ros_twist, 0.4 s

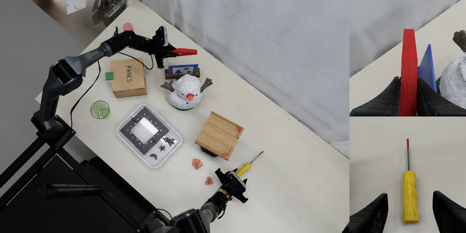R 383 -414 63, 81 -9 -58, -11 -99 -1, 50. L 575 126 180, 58 -56 -59, -70 -72 -1, 16. Camera 170 -243 1273, 18 16 -97, 67 -74 0

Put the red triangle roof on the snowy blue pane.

right_twist: {linear: {x: 0.000, y: 0.000, z: 0.000}, angular: {x: 0.00, y: 0.00, z: 0.00}}
right_gripper: {position: 0.050}
left_twist: {linear: {x: -0.032, y: -0.033, z: -0.001}, angular: {x: -0.01, y: 0.01, z: 0.00}}
left_gripper: {position: 0.000}
